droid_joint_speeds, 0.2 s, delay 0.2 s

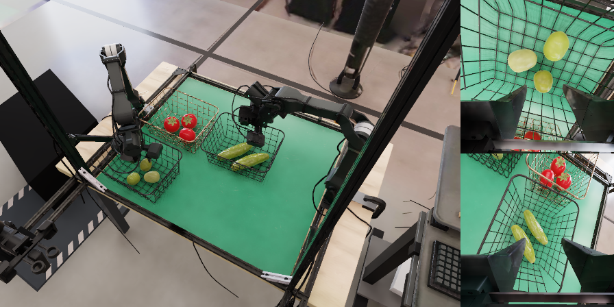R joints -5 90 77 -50 0 -29, 28 -81 193, 3 47 -88, 91 36 23, 60. L joints -46 95 64 -58 1 29, -210 262 79, -1 -1 -100, -26 97 -1, 60. Camera -688 -381 1093, 52 28 -81, 47 -88 0

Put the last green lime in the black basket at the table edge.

[0.00, 0.00, 0.00, 0.00, 0.00, 0.00, 0.24, 0.04, -0.21, 0.49, -0.50, 0.04, -0.37, 0.24]
